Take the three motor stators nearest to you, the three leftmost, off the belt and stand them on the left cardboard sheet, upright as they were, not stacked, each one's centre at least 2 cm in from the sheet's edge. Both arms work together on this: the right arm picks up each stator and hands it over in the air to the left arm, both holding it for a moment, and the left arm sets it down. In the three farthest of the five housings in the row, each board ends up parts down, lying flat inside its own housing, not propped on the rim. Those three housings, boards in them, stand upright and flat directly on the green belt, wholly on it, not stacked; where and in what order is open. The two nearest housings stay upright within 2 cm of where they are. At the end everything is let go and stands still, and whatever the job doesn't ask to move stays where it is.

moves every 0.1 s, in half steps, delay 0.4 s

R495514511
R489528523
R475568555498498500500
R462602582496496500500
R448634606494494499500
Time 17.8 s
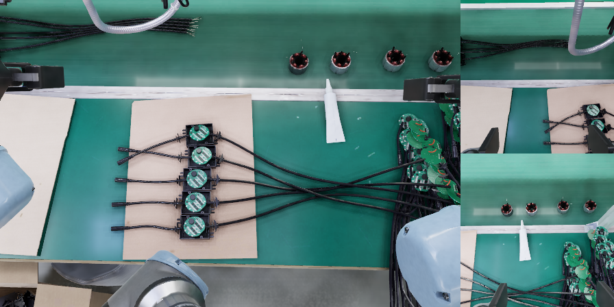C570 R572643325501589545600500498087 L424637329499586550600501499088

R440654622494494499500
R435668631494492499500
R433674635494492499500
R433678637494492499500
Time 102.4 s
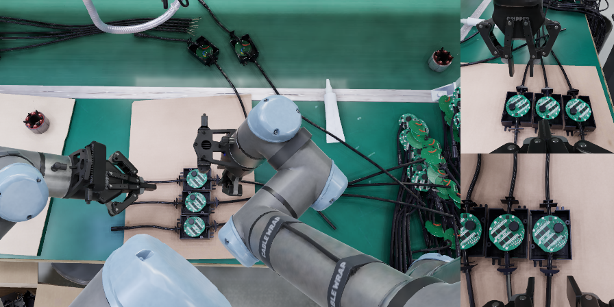C570 R490734321469595500499500600035 L457717311576564506508500400000

R496520501500500500493 L532526500
R498512500500500500464 L518514500
R500506500500500500464 L510508499
R500504500500500500469 L504504499
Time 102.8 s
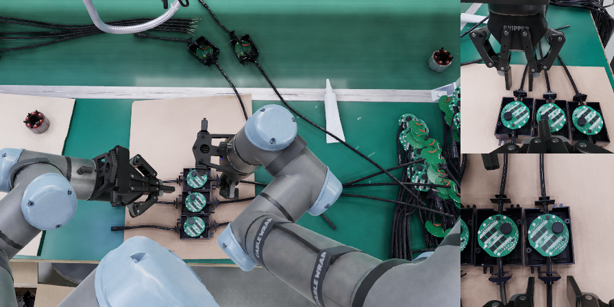C570 R488740321469595501502500600035 L465725311576564506508500400000

R500502500500500500471
R500492500500500500477
R500482500500500500477
R500468500500500500477
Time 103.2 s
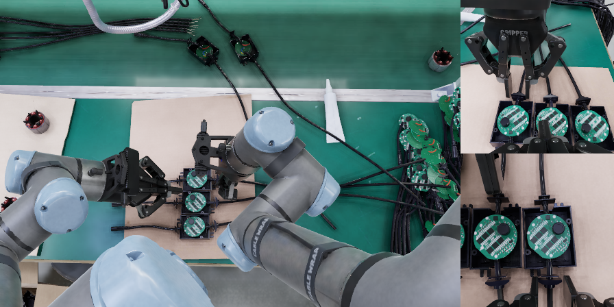C570 R488742321469595501503499600026 L468727311576564506508500400000

R500456500
R498452502
R498452502
R498464502
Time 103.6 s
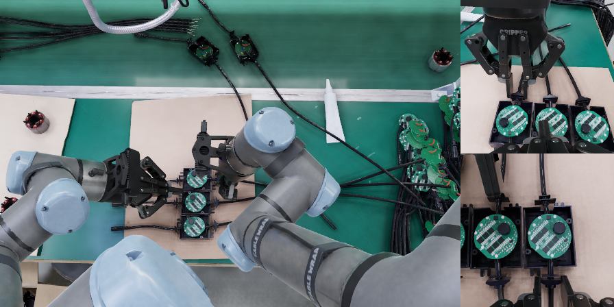C570 R488741321469595501503500600023 L469727311576564506507500400000

R498474502
R498484502
R498490502
R498492502
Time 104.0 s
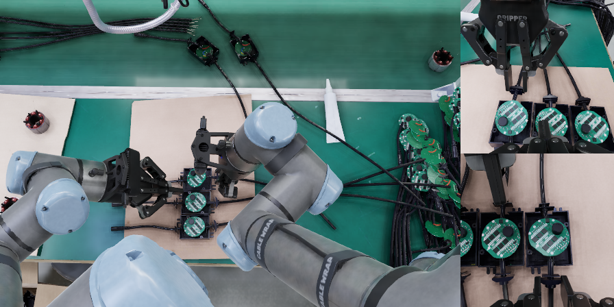C570 R488737321469595501503500600023 L469727311576564506507500400000

R498494502
R498494502
hold
hold
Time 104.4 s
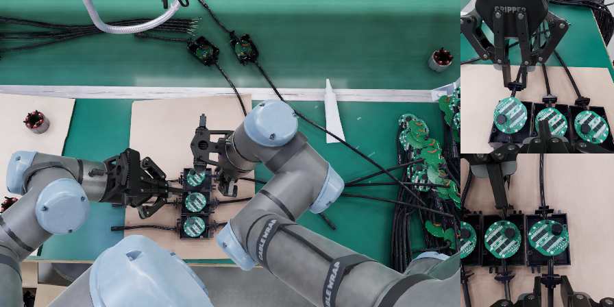C570 R488735321469595501503500600023 L469727311577564506507500400000

hold
hold
hold
hold
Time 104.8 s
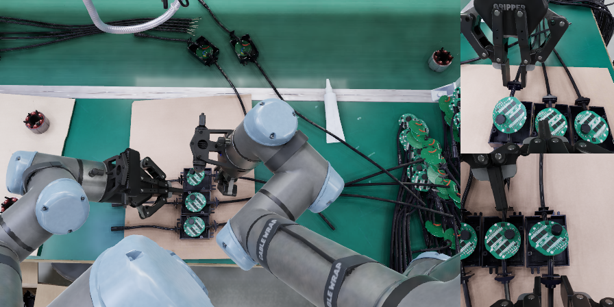C570 R488734322469595501503499600023 L469727311576564506507500400000

L516508502
L532516504500496500500
L550526504500494500500
L564534502498492500500
L564538504498494500500
L562540504
L547530510
L532520516
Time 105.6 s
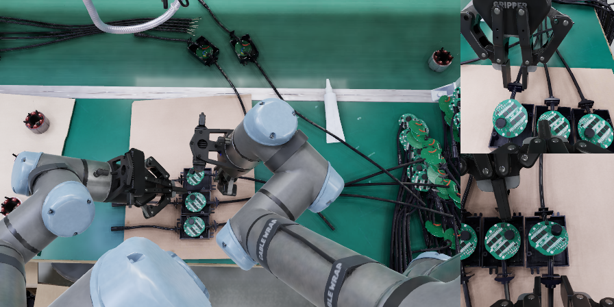C570 R488734322468595501503499600023 L471729312576564507509501400000

L516504520
L503492521
L495482522
L491478523
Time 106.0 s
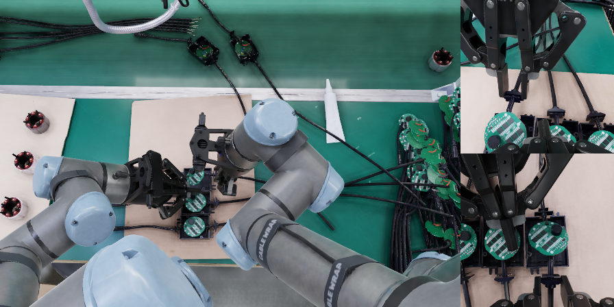C570 R488734322468595501503499600023 L478733313576565508511500401000

L491478523
L493478527
L494484530
L496488532
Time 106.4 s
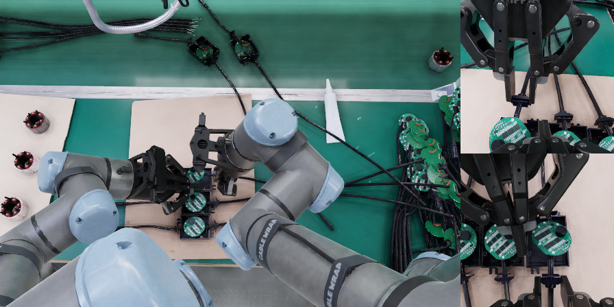C570 R488734322468595501503499600023 L479733315576565508511500401000

L498494534
L500496536
L501502536
L503506537
